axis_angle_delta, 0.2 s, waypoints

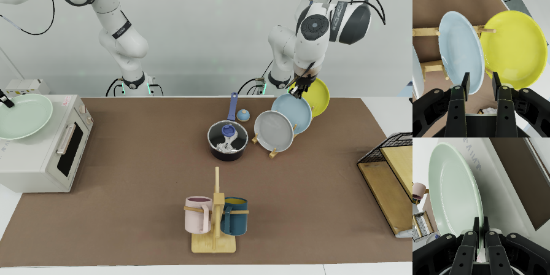R 426 -744 257, 42 62 -66, -41 -52 -75, 7. L 370 362 251, -25 30 -92, -58 72 39, 35. Camera 1043 -39 889, -58 2 -81, 2 100 1

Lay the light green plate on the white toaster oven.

right position: 1.4 -0.7 -0.7; rotation: 0.03 -0.96 0.29 2.7; gripper: 0.0
left position: -0.1 -0.1 0.1; rotation: -0.40 -0.61 0.69 0.9; gripper: 3.5
